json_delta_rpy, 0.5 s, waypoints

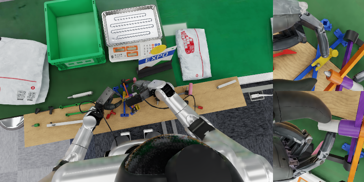R 346 -4 73, -35 20 -92, 90 34 -27, 13, tips 63 144 96, 66 139 130, 26 100 80, 23 99 84, 8 124 87. L 333 81 88, 3 -91 -41, -90 -20 38, 32, tips 41 -130 116, 23 -140 147, -11 -109 87, -17 -111 85, -26 -133 88. Camera 155 10 1008, 22 -3 -98, -13 -99 0

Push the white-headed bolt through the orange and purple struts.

{"right": {"position": {"x": -5.1, "y": -14.5, "z": -0.6}, "rotation": {"roll": 0.2, "pitch": 0.3, "yaw": -5.7}, "grip": 0.00, "thumb": {"thumb_x": 0.2, "thumb_y": -0.3, "thumb_z": 0.6}, "index": {"index_x": -0.1, "index_y": -0.3, "index_z": -0.1}, "ring": {"ring_x": 0.0, "ring_y": 0.0, "ring_z": -0.1}}, "left": {"position": {"x": 0.7, "y": -0.1, "z": 0.2}, "rotation": {"roll": 0.0, "pitch": 0.1, "yaw": 0.2}, "grip": 0.34, "thumb": {"thumb_x": -0.3, "thumb_y": -0.6, "thumb_z": -0.9}, "index": {"index_x": -0.1, "index_y": 0.6, "index_z": -0.2}, "middle": {"middle_x": 0.0, "middle_y": 0.0, "middle_z": -0.1}}}
